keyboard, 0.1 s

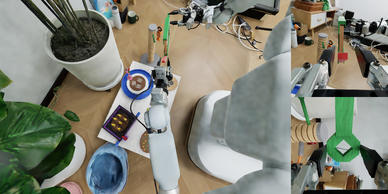R 149 584 685, -97 20 12, -19 -97 13, 54. L 91 516 346, 16 12 98, 97 -21 -13, 33. Camera 1068, 0 96 29, 100 0 0

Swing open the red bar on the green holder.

R> x41 L> d1 r10 w6
